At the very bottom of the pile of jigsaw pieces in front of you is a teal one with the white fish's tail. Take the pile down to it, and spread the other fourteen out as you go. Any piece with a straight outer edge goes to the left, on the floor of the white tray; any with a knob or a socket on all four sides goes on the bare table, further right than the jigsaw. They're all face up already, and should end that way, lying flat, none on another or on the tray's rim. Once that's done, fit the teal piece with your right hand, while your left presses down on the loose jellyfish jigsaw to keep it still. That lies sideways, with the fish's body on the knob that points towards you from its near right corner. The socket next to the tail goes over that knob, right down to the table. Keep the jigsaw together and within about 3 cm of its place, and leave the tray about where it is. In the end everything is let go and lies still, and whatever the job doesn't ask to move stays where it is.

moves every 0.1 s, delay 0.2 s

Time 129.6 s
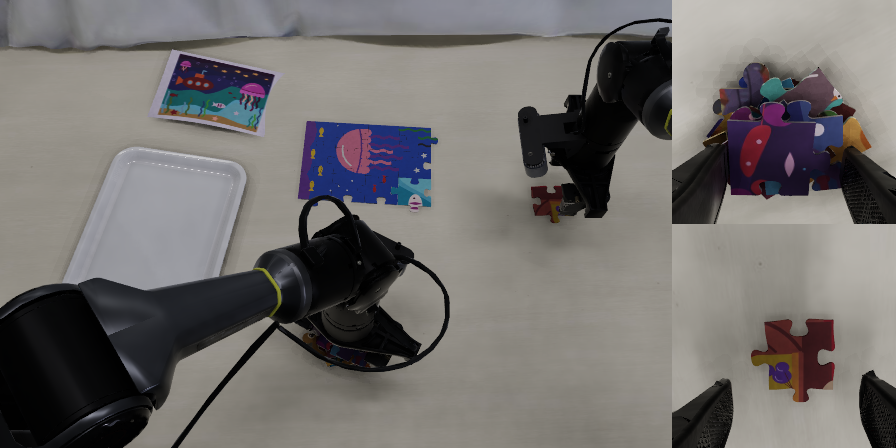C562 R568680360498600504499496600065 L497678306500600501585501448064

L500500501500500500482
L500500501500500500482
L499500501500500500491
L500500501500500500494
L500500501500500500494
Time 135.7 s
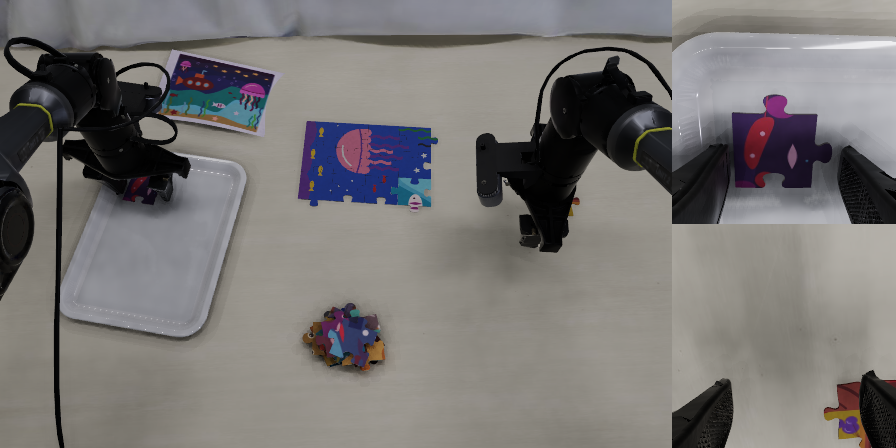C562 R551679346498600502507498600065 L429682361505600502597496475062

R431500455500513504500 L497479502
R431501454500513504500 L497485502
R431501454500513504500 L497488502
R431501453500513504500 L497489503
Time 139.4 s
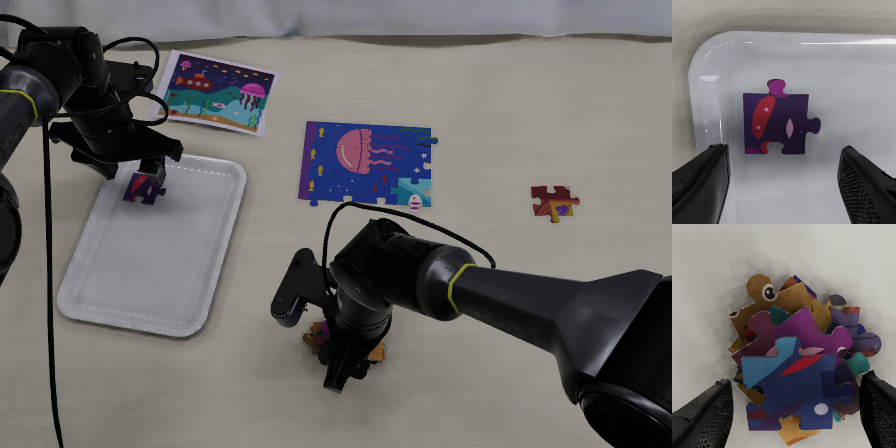C562 R499685310494600503535499594061 L428674361505600503597496475062

R500500500501499500494
R500500501501499500494
R500500501500500500494
R500500501500500500504
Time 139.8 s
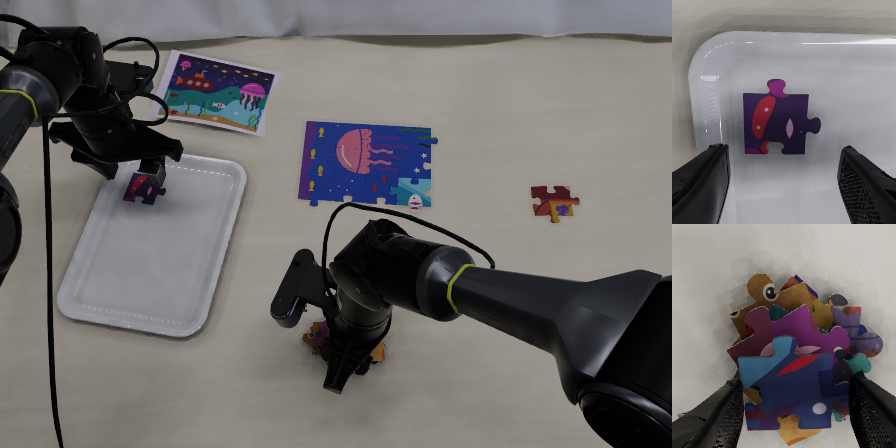C562 R499685310494600503535499594054 L428674361505600503597496475062

R501500501
R501492500
R501484500
R501485500
R500487501
R499490502
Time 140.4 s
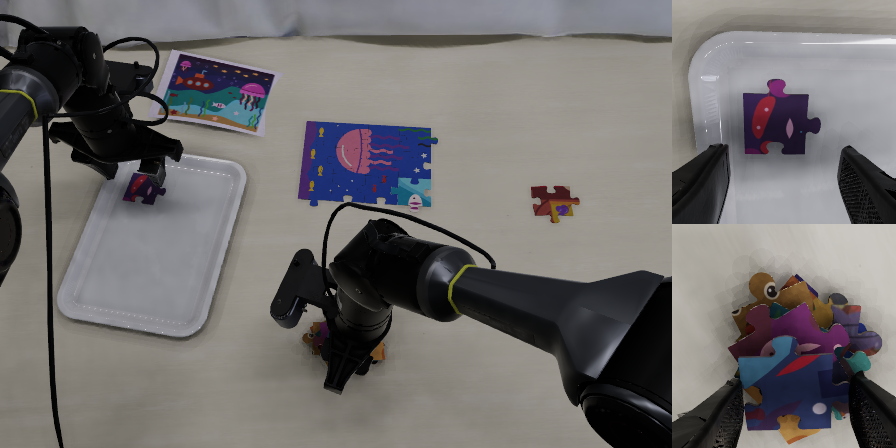C562 R500684310494600503535499594054 L428674361505600503597496475062

R499492502
R499492502
R498492502
R499494502
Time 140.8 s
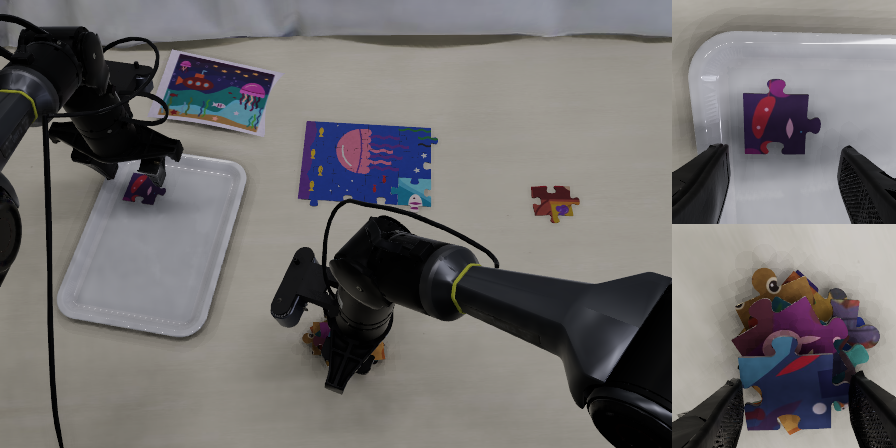C562 R500683310494600503535499594054 L428674361505600503597496475062

R499497502
hold
hold
hold
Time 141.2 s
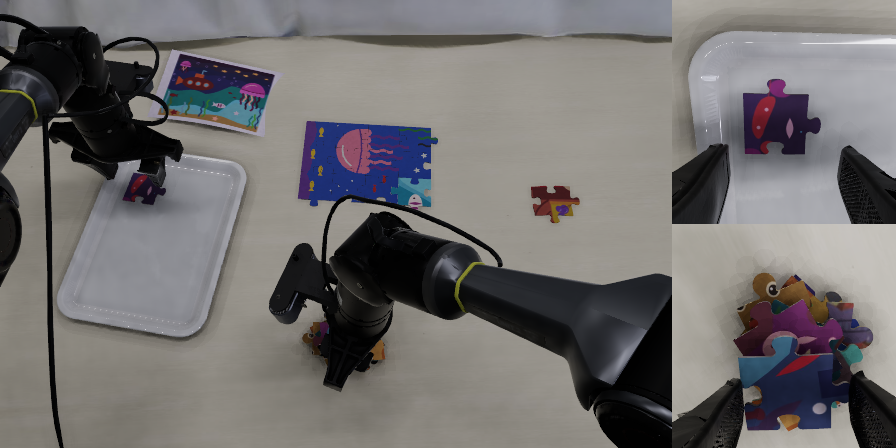C562 R499681310494600504535499594054 L428674361505600503597496475062

hold
R511499504500499500500
R521498508499497499500
R546499518500493499500
R566501526499491498500
R580503529499488497500
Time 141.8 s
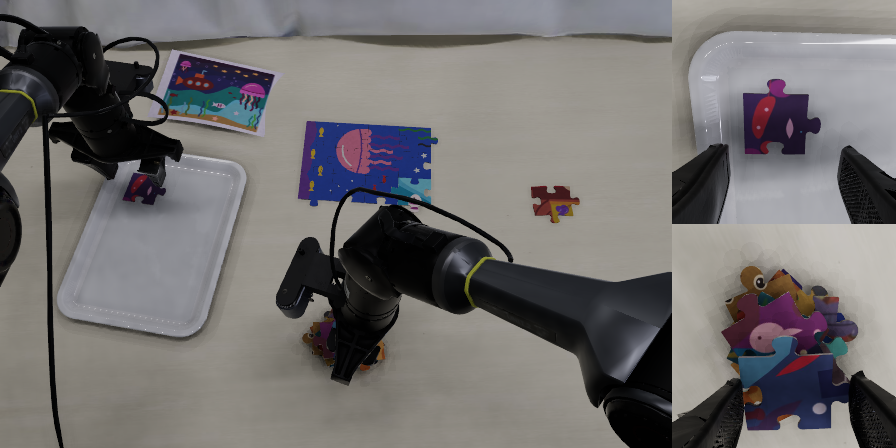C562 R503680313493600504533498594054 L428674361505600503597496475062

R584503529498487496500
R583503528498486497500
R582504529498486497500
R582505528499486497500
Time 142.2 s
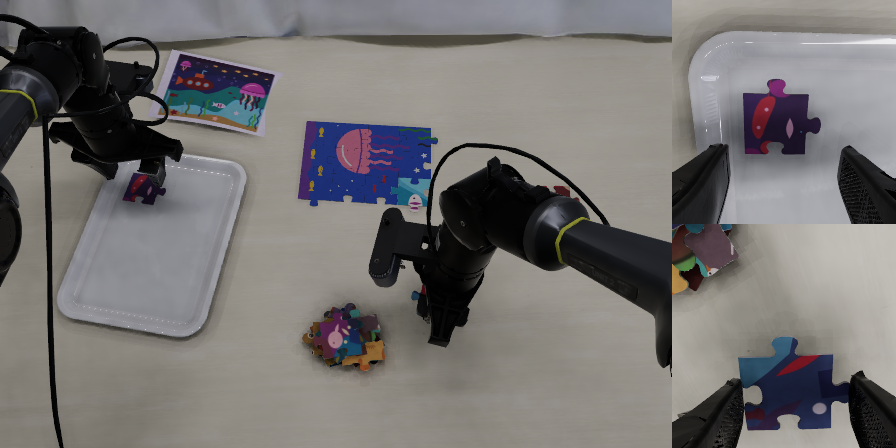C562 R528680323496600503522498597054 L428674361505600503597496475062

R582505527498486497500
R574508526498487497500
R566512523498488497500
R547520517498491498500
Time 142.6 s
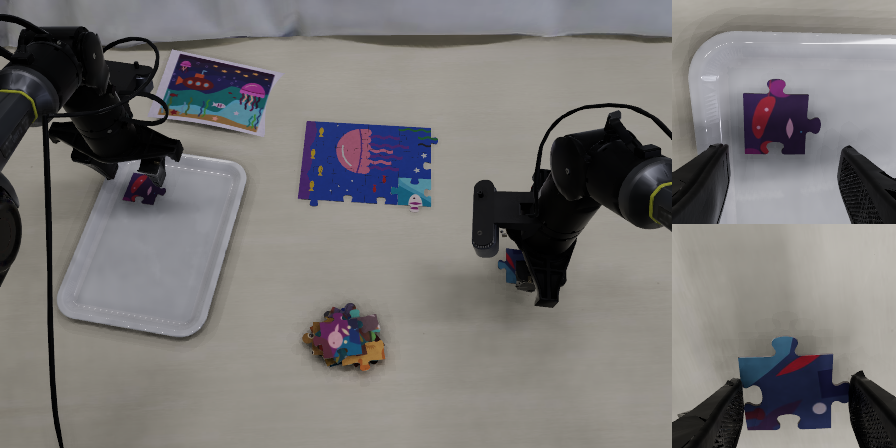C562 R555679334498600503509497600054 L428674361505600503597496475062

R532526512499493499500
R516527506499496499500
R507525503
R502519501
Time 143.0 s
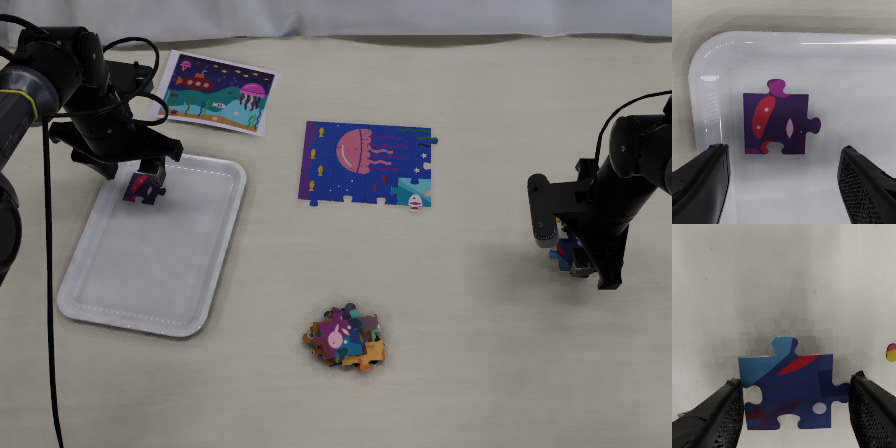C562 R570685339500600500500500600054 L428674361505600503597496475062

R501515499
R501512497
R501510496
R501508495
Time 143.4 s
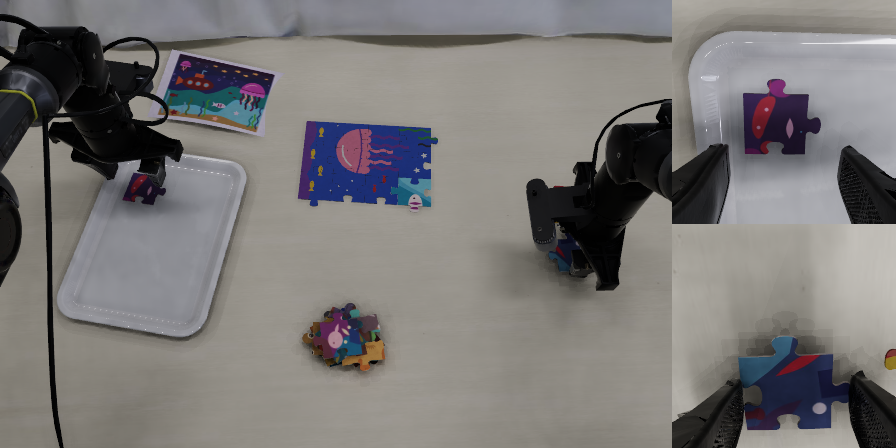C562 R571689341500600502499498600054 L428674361505600503597496475062

R501508495
R501508495
R501507496
R501504498
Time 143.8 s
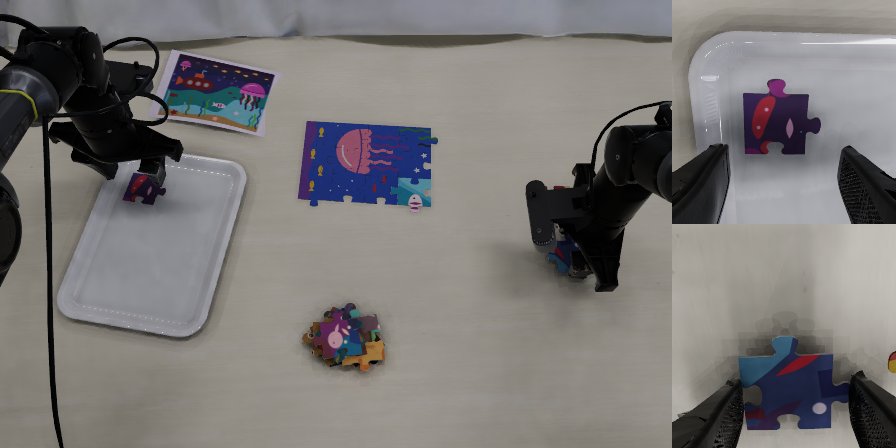C562 R571689340500600502499498600054 L428674361505600503597496475062

hold
hold
hold
hold
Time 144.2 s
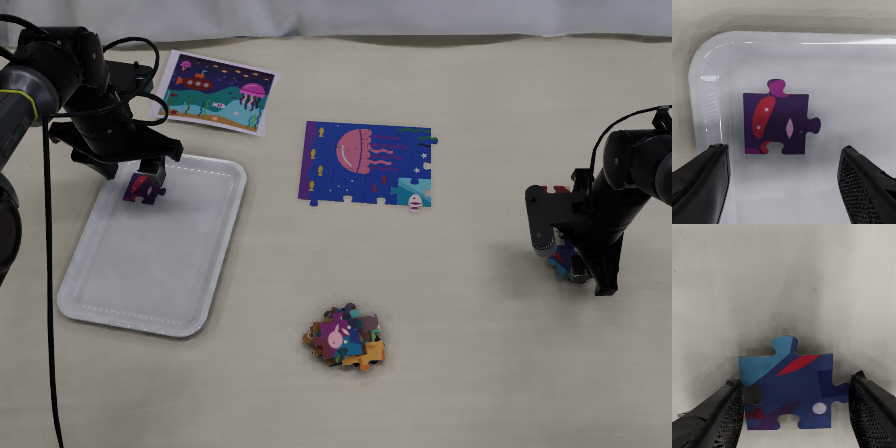C562 R571691340500600501499499600054 L428674361505600503597496475062

R500500500500500500514 L509500494500499500500
R500500500500500500509 L517500488501498500500
R499493499 L536501471501495500500
R499487498 L554502459500493500500
R499477498 L564503451500491500500
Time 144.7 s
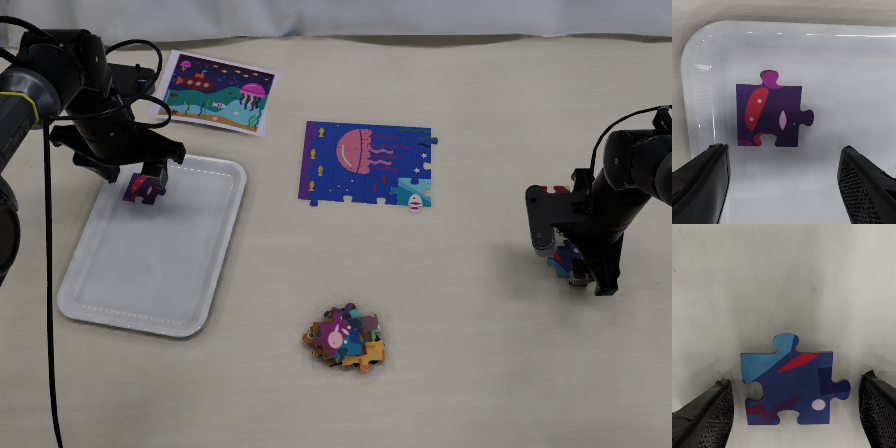C562 R571691340500600501499499600064 L431673359505600503597496477062

R499468499 L565503449500491500500
R499469500 L563503448500490500500
R499473502 L563502448500490500500
R499481502 L562502448500489500500
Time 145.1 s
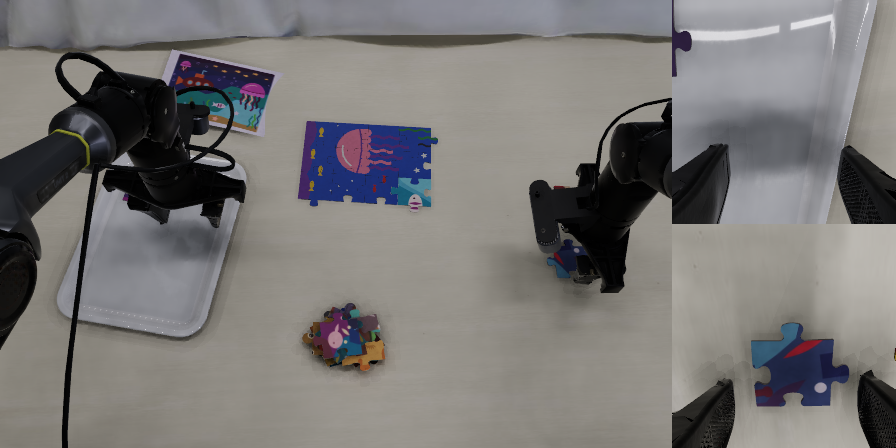C562 R571686339500600500499500600063 L451673343504600503599496485062

R499487502 L562503448499489500500
R499491502 L561503447499489500500
R499492503 L561503445498489500500
R498492503 L554503450499490500500
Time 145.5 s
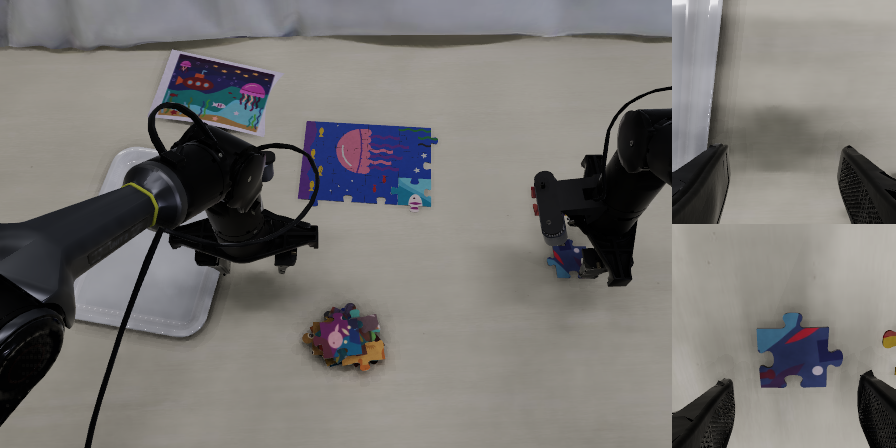C562 R571682339501600500498500600063 L473673326503600503600497495062

R499493502 L548503455499491501500
R499496502 L535503469499493501500
R499498501 L524504480499495501500
L510511489499497501500
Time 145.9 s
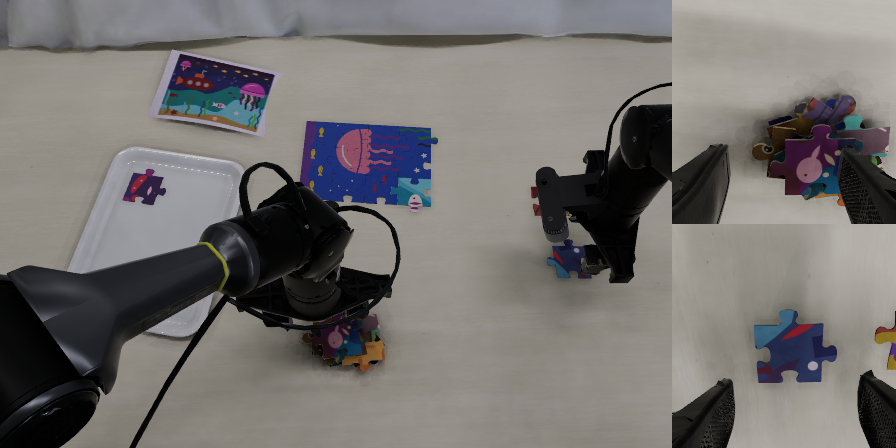C562 R571680339501600501498499600063 L491673311504600503600496505062

L504515493
L501514496
L499513497
L498511496
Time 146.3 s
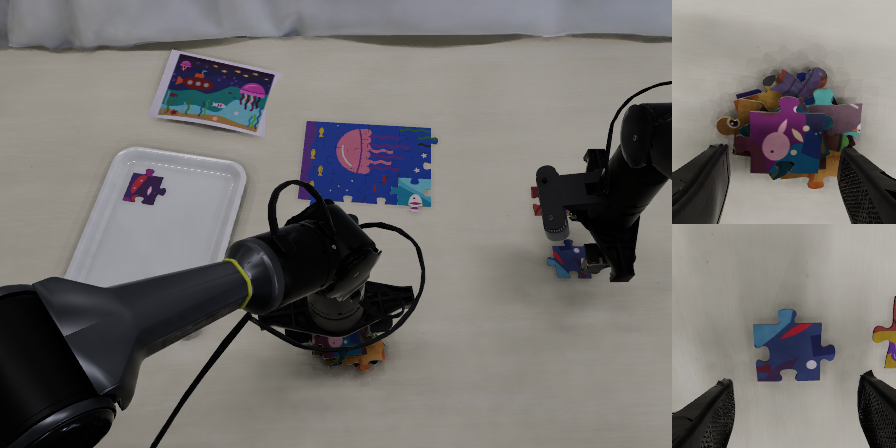C562 R571680339501600501498499600063 L496674308504600503600496508062

L498510496
L497510496
L497510496
L497509496
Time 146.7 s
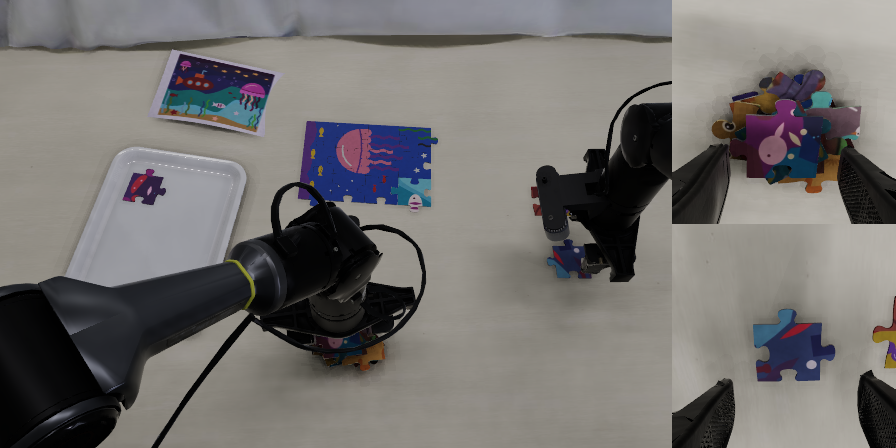C562 R571680339501600501498499600063 L496674308504600503600496508062

L498507496
L499504498
L500502499
hold
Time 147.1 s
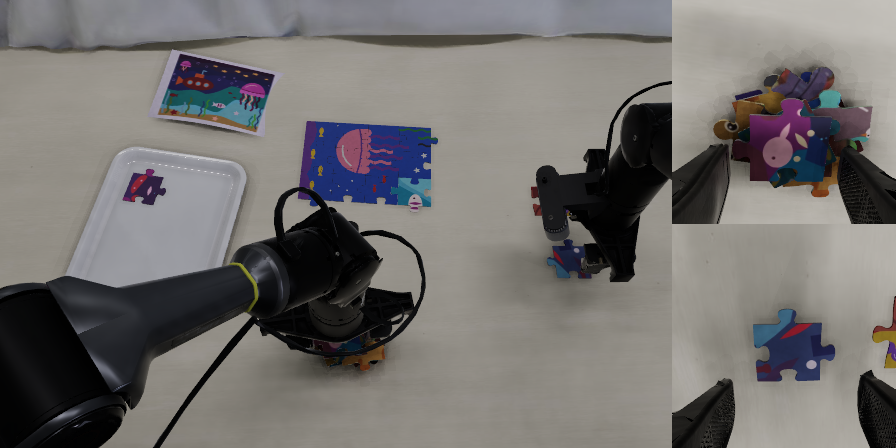C562 R571680339501600501498499600063 L496676307503600502600497509062

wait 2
L499502500
L499503501500501502500
L499505501
L499506501500502502500
L500504501
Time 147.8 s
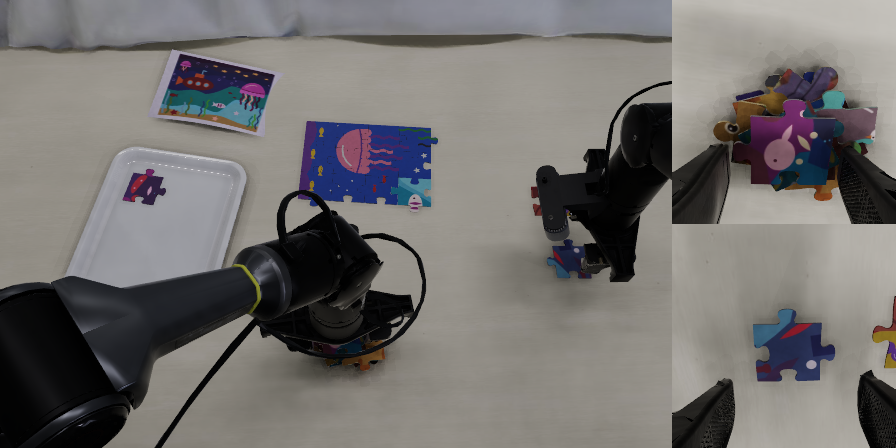C562 R571680339501600501498499600063 L495678307502600502600498508062

L501502501
hold
hold
hold
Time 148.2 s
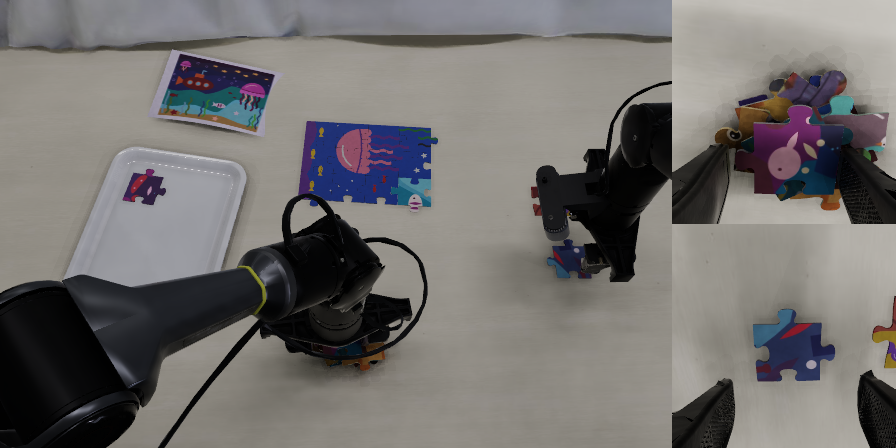C562 R571680339501600501498499600063 L495679307500600502600500507062

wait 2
L501500501500500500486
L501500501500500500486
L501499501500500500493
L501499501500500500494
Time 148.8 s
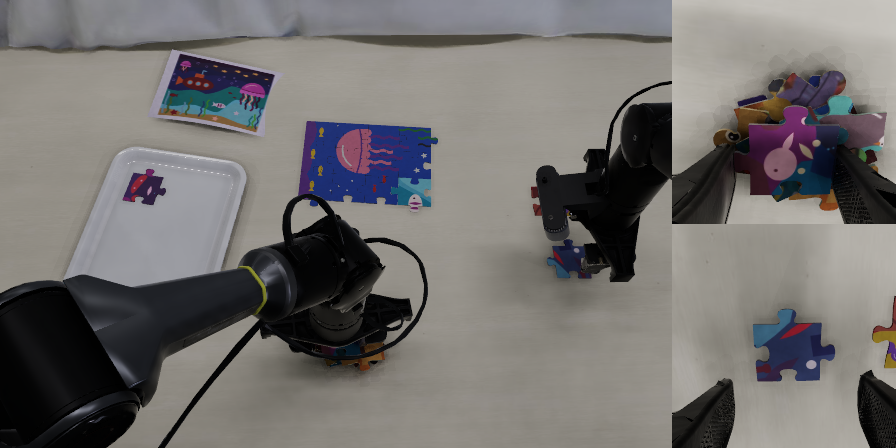C562 R571680339501600501498499600063 L495679307500600502600500507055

L500500500500500500494
L500500500500500500494
L500500500500500500504
hold
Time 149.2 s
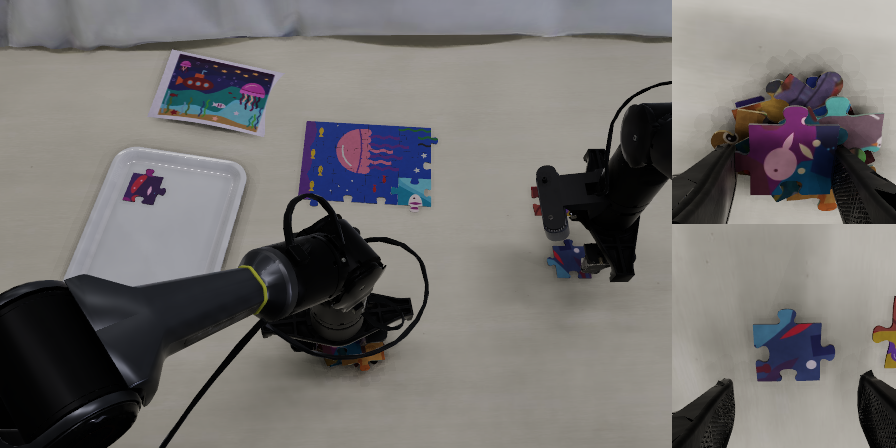C562 R571680339501600501498499600063 L495679307501600502600499507054

L500492500
L500484500
L500485500
L499488499
L500491500
L500492500
L500492500
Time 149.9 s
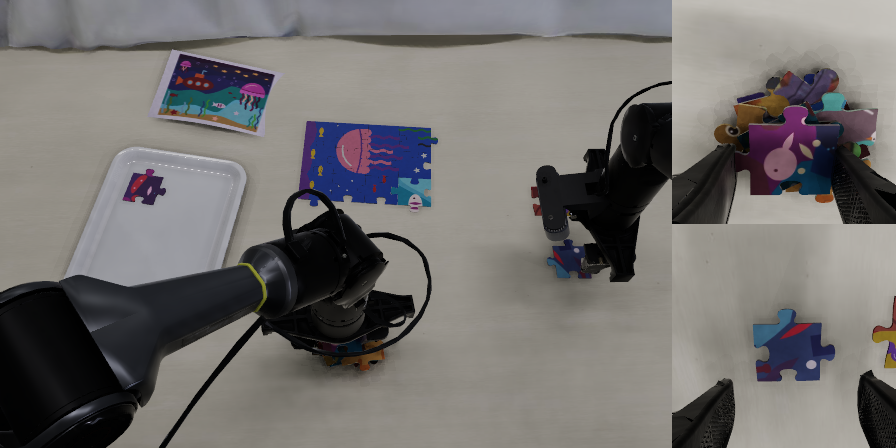C562 R571680339501600501498499600063 L495677307500600502600500507054

L500493500
L500494500
L500497501
hold
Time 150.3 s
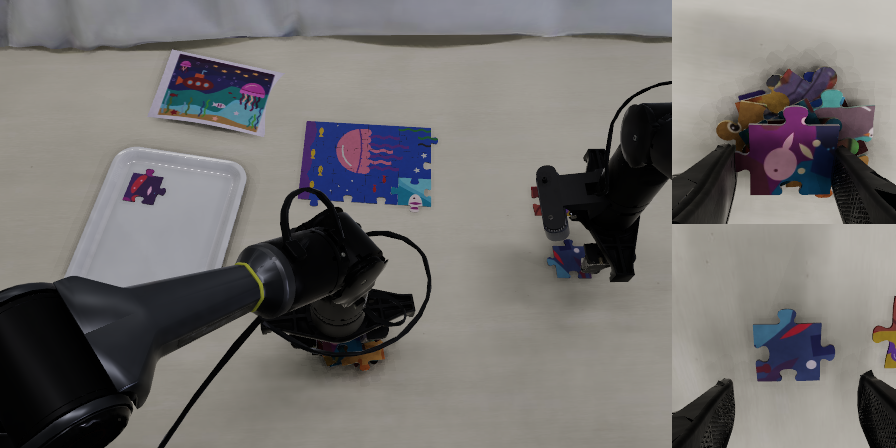C562 R571680339501600501498499600063 L495676307500600502600499507054

hold
hold
L494499508500501500500
L487497516500502499500
L470497534501505498500
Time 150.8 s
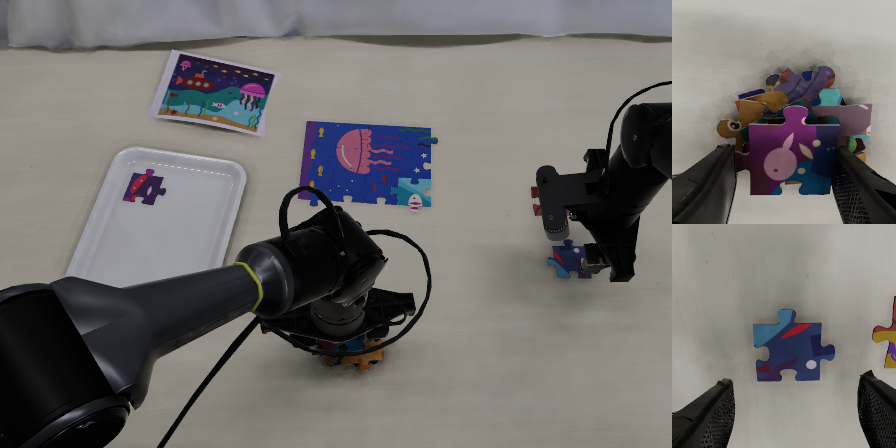C562 R571680339501600501498499600063 L495676307501600502600499507054

L456498547501507498500
L446501554500509498500
L443503554498510499500
L445504554498510498500
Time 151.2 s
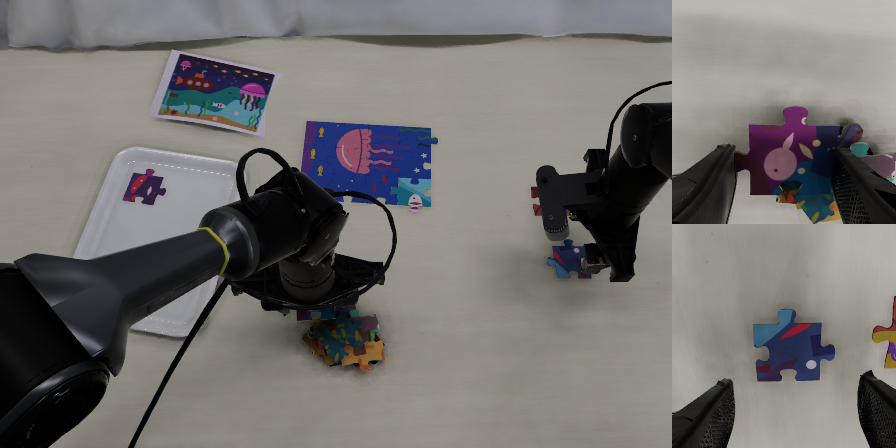C562 R571680339501600501498499600063 L485674319502600503600498501054

L447505554498510498500
L446507554498510498500
L446508554498510498500
L451510548498509498500
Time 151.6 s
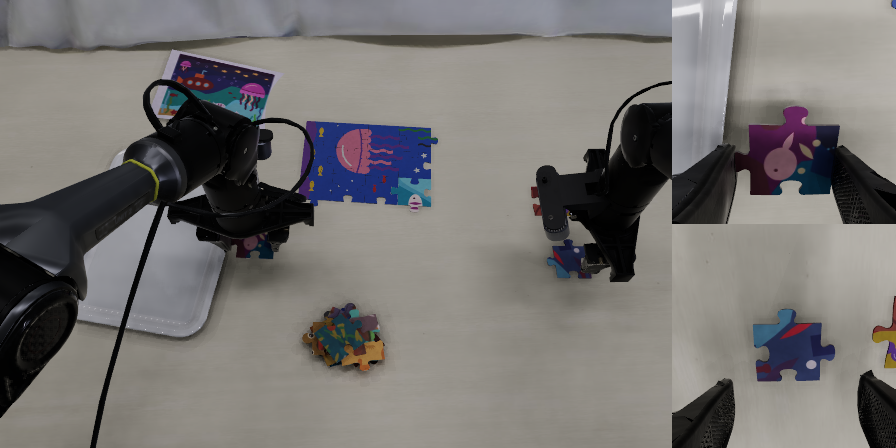C562 R571680339501600501498499600063 L466673338504600503599496490054

L457512542497509498500
L471518530498507499500
L481523520498504499500
L493525509498502499500
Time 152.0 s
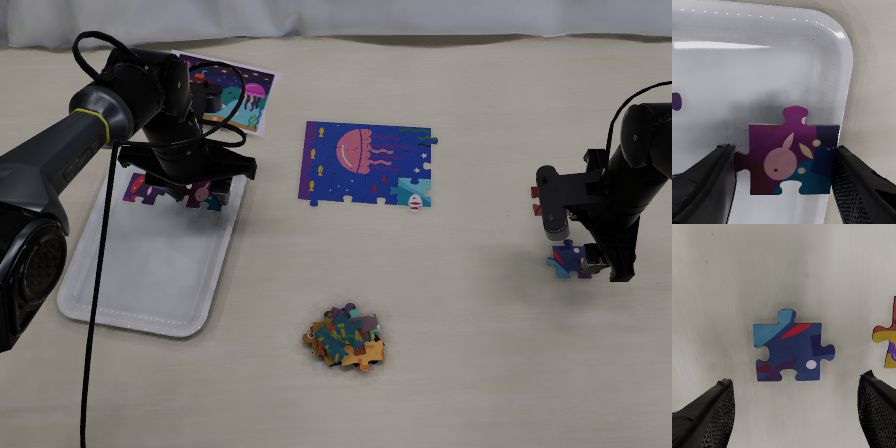C562 R571680339501600501498499600063 L450674355506600503598495480054

L500525503
L502520501
L502515501
L502512500
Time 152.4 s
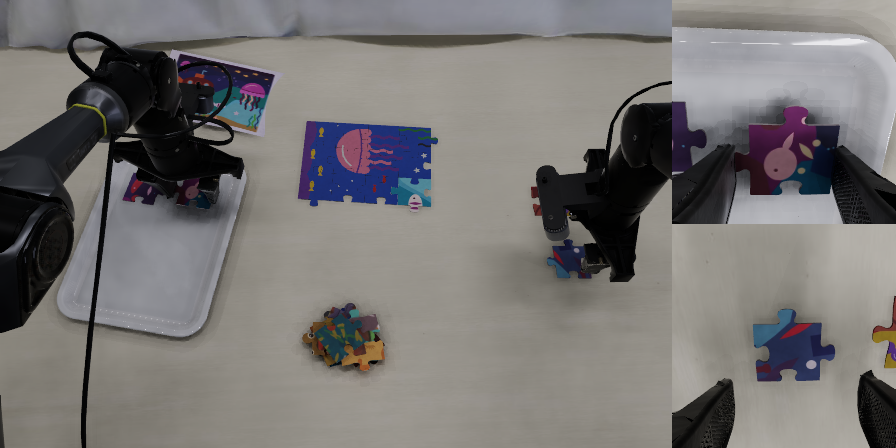C562 R571680339501600501498499600063 L446680358505600500597495477054

L502510499
L502510498
L502510498
L501510498
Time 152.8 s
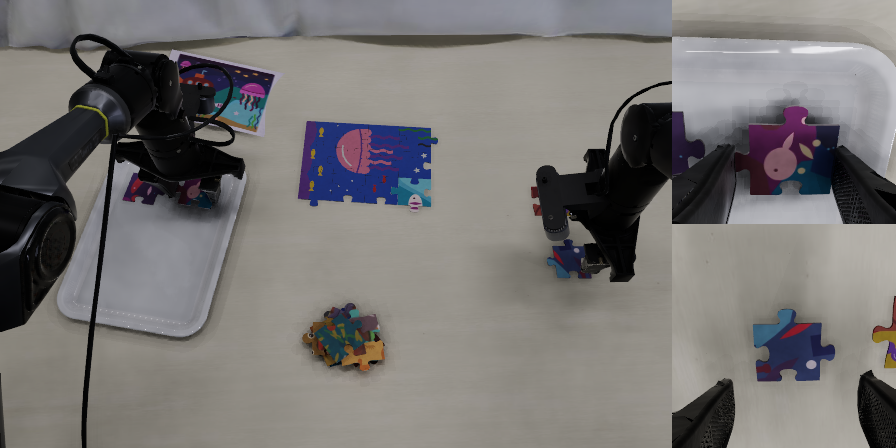C562 R571680339501600501498499600063 L447681359506600501597495477054

L501508498
L500505498
L500502500
hold
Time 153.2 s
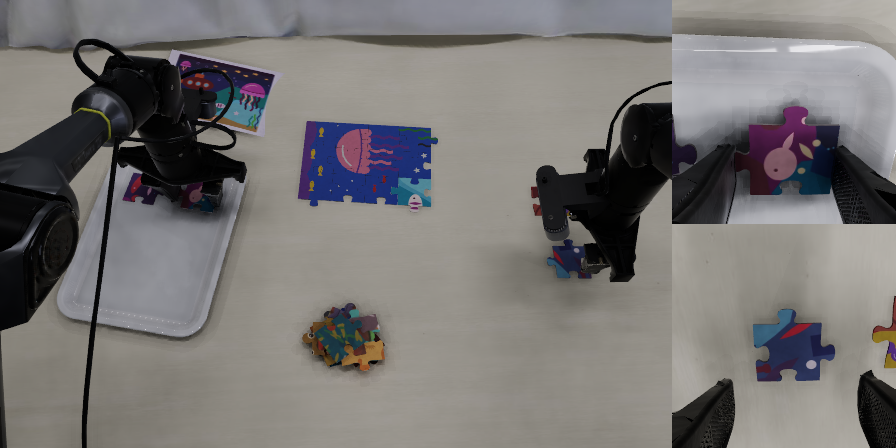C562 R571680339501600501498499600063 L447683358507600500597494477054

hold
hold
hold
L500500500500500500514
L500500500500500500509
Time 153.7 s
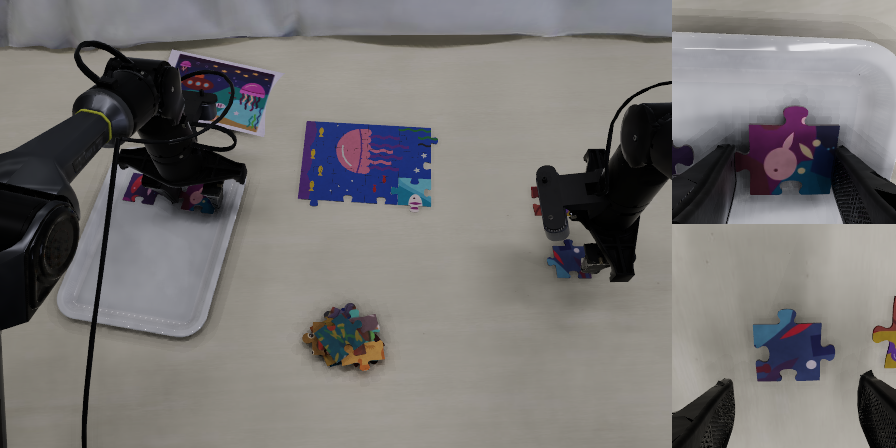C562 R571680339501600501498499600063 L447683358507600500597493477054

L498493500
L497486499
L505478491500503501500
L514470484500507501500
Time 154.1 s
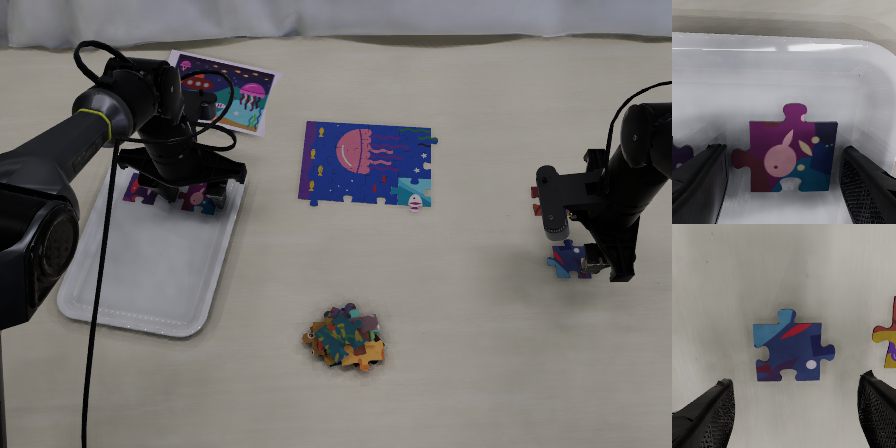C562 R571680339501600501498499600063 L447683358507600500597493477063

L532472467501514501495
L547481452501521502500
L555489443501524502494
L557492443502525502500
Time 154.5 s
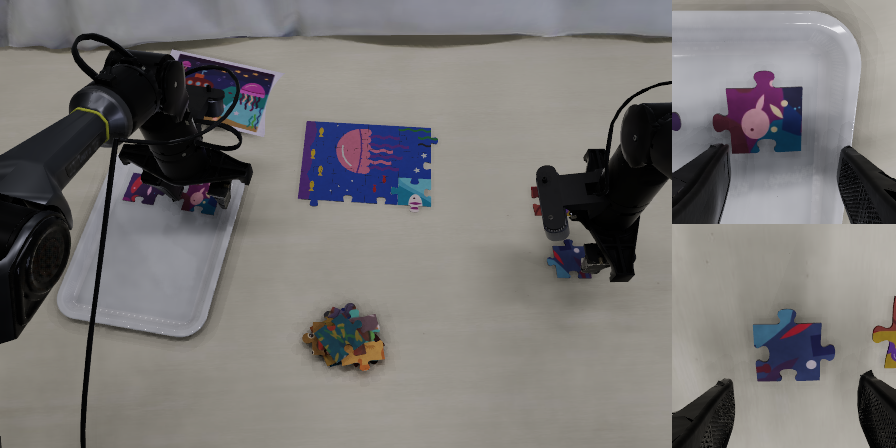C562 R571680339501600501498499600063 L452676352507600499595493470060

L555494444503525502500
L555494444503524502500
L554495444503524501500
L554496444503524501500
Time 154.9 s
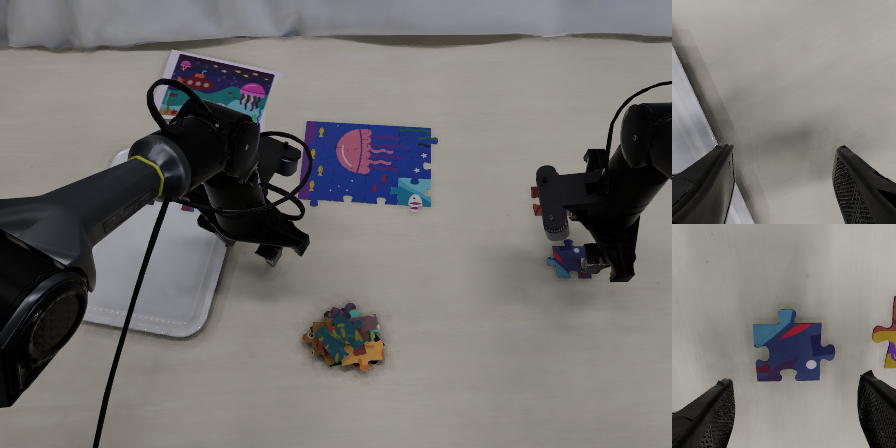C562 R571680339501600501498499600063 L471675332505600497583495445056

L549496450503522500500
L544497455503520500500
L531497468503514500500
L521498478502509500500
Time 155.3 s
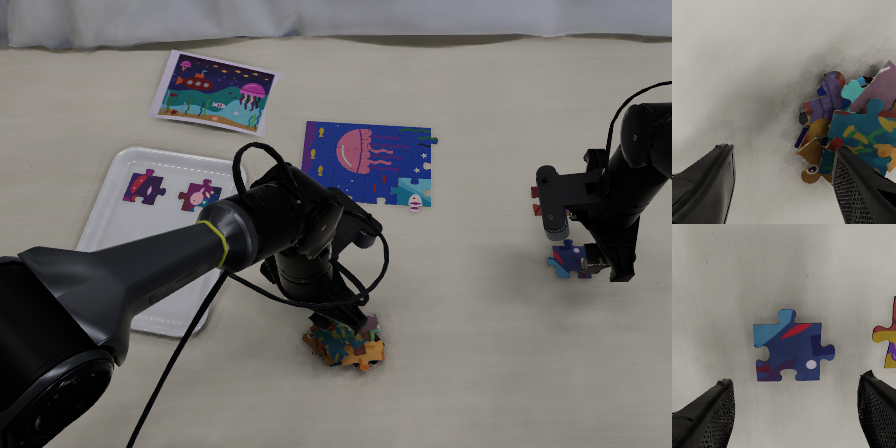C562 R571680339501600501498499600063 L488675314503600498565496424056

L510501489502504500500
L505505495
L502505499
L499505499
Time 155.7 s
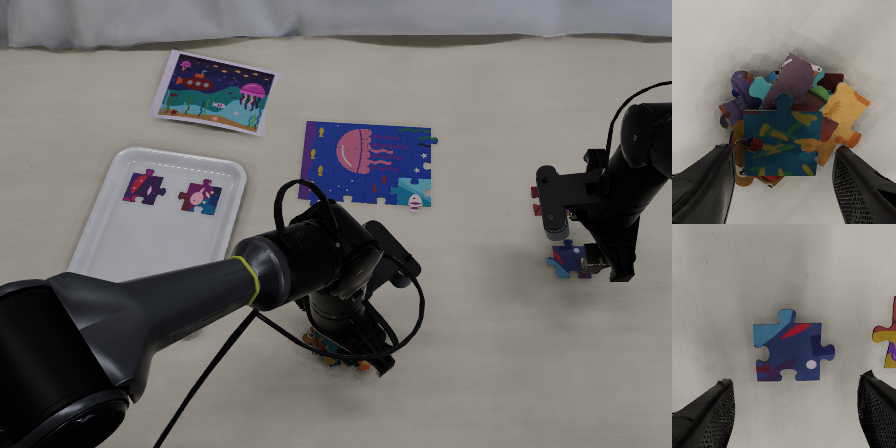C562 R571680339501600501498499600063 L495675307504600498557497418056

L499504498
L499503498
L499503498
L499502498
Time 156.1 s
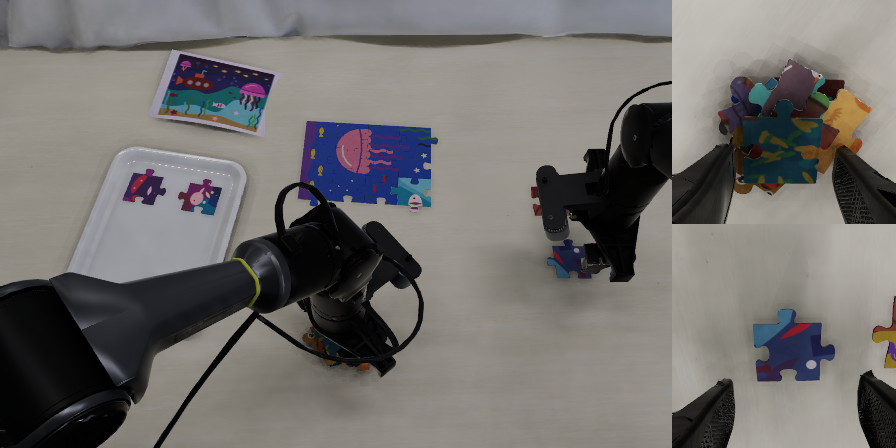C562 R571680339501600501498499600063 L495676307504600499557497418056

L499502498
L499502499
L499501499
hold
hold
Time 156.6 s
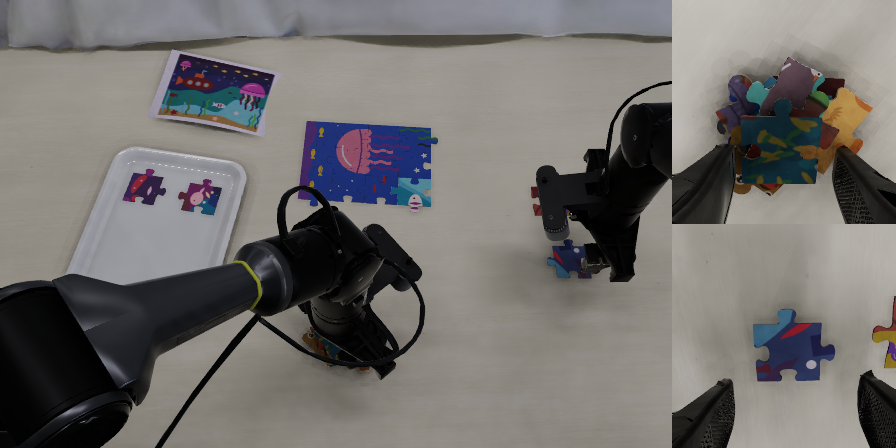C562 R571680339501600501498499600063 L495677307504600500557498418056

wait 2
L500502501500501501500
L500503501499501503500
L500505501499501503500
L500505501500501503500
L500503501
L501502501
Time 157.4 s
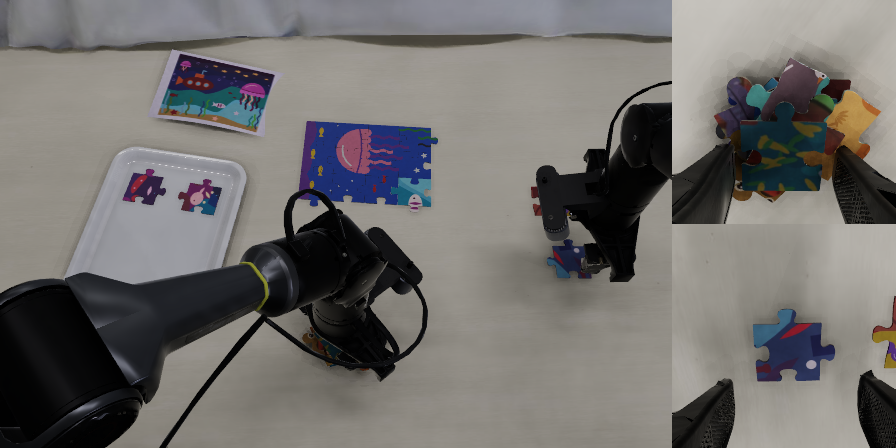C562 R571680339501600501498499600063 L495679307501600499556499417056

L501500502
L502499502
L502498502
L502498502
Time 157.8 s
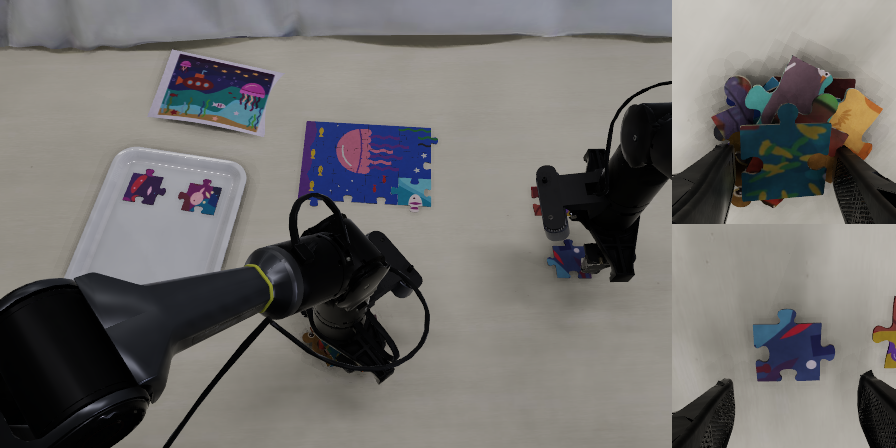C562 R571680339501600501498499600063 L495680307500600500556500417056

L502498502
L501498501
hold
hold
